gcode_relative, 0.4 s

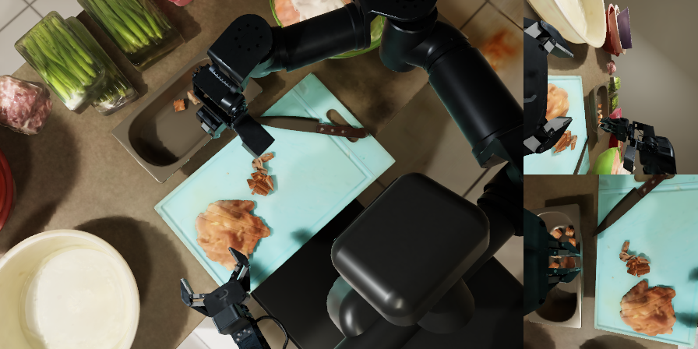R 454 4 104, 5 8 -100, -4 100 8, 23. L 260 222 139, 96 -16 -24, -17 -99 -1, 107. Camera 206 108 1012, 11 -11 -99, -68 -73 0

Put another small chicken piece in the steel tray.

T1 G91 G1 X37.7 Y9.7 Z-26.2 A2.5 B-1.4 C5.8 S19.1
